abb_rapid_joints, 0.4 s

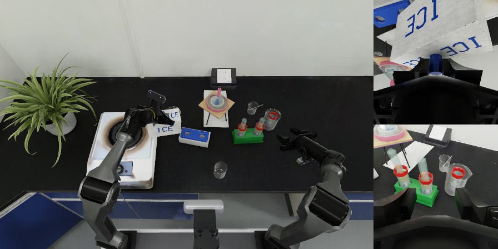R joints -38 94 -56 78 52 68, 397 -394 189, 82 34 -46, 39 -92 3, 56. L joints -17 103 -94 -8 44 16, 470 135 237, 62 -28 -73, 47 88 6, 18. Camera -117 17 998, 57 1 -82, 0 -100 -2
T_ROB_R: MoveAbsJ [-37.9,93.6,-56.2,77.9,52.1,68.4], vmax, fine, tool0;
T_ROB_R: g_MoveTo 56.1;
T_ROB_L: MoveAbsJ [-16.6,102.7,-94.0,-7.5,44.3,15.7], vmax, fine, tool0;
T_ROB_L: g_MoveTo 18.4;

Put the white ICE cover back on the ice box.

T_ROB_R: MoveAbsJ [-37.8,94.3,-56.2,77.9,51.6,68.3], vmax, fine, tool0;
T_ROB_R: g_MoveTo 56.9;
T_ROB_L: MoveAbsJ [-27.4,110.3,-102.5,-15.3,41.4,26.7], vmax, fine, tool0;
T_ROB_L: g_MoveTo 0.0;
